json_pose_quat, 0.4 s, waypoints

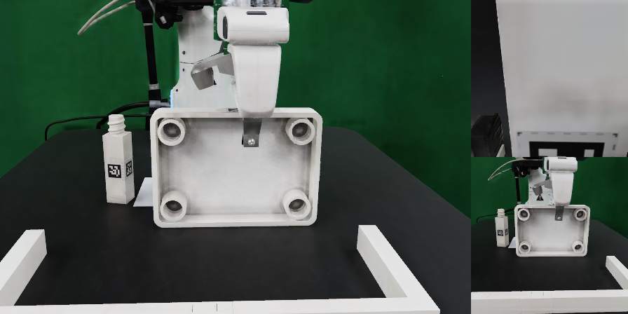R 426 24 123, 1 0 -100, -100 7 -1, 64. Camera 1014 -67 261, -95 12 -28, 12 99 1
{"arm": {"position": [0.426, 0.024, 0.123], "rotation": [0.001, -0.682, 0.731, -0.003], "gripper": 0.064}}

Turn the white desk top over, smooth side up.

{"arm": {"position": [0.427, 0.024, 0.123], "rotation": [0.002, -0.682, 0.732, -0.003], "gripper": 0.060}}
